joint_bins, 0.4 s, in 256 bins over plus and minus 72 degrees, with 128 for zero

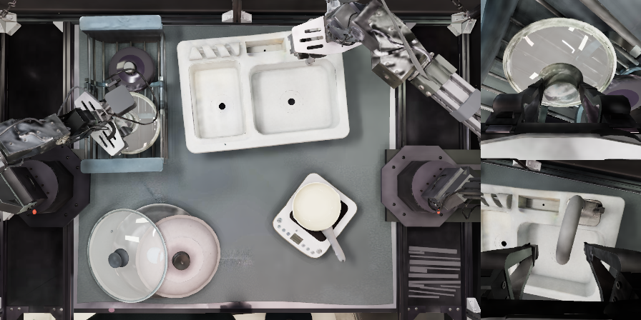R joints -42 3 1 -1 70 37, 289 -154 210, 17 19 -97, 21 -97 -15, 55. L joints 37 -23 60 0 30 0, 157 266 77, 19 -30 -94, 81 58 -2, 40. Camera 48 -4 959, 2 -1 -100, 0 -100 1

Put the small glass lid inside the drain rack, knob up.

128 128 128 128 128 128 255 128 128 128 128 128 128 0
